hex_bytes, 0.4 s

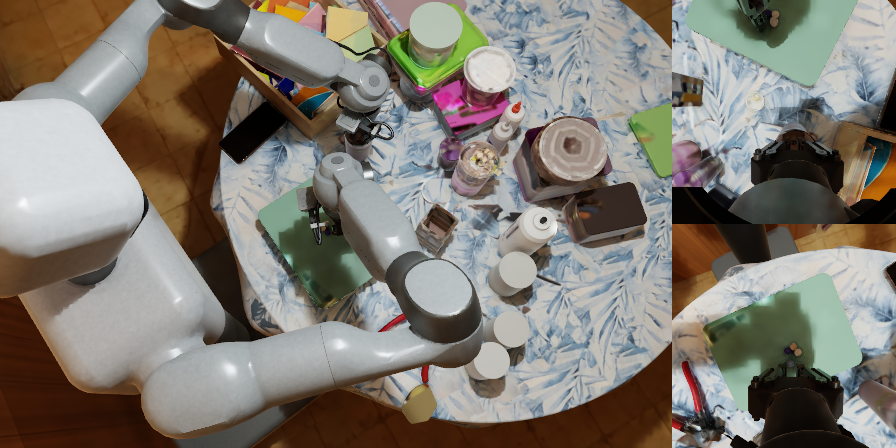R 4 1323 370, 0 100 0, -19 0 98, 18. L 50 1336 576, 0 100 -1, -87 0 49, 14. Camera 1393, 0 96 27, 100 0 0

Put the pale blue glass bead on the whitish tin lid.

8028047C7800800800EA97FB7FA76B8067EE7FCB42
